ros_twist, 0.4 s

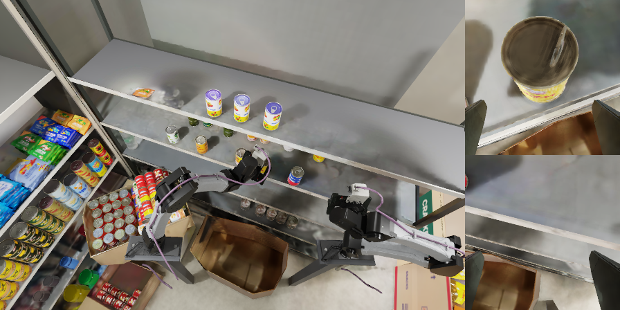R 156 -357 148, 90 -8 -43, -9 -100 0, 87. L 346 -43 77, 69 -58 -44, -65 -76 -1, 87. Camera -242 69 1100, 54 1 -84, 2 -100 0

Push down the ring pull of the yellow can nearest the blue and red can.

right_twist: {linear: {x: 0.000, y: 0.000, z: 0.000}, angular: {x: 0.00, y: 0.00, z: 0.00}}
right_gripper: {position: 0.087}
left_twist: {linear: {x: 0.016, y: -0.015, z: -0.009}, angular: {x: 0.00, y: 0.00, z: 0.00}}
left_gripper: {position: 0.087}
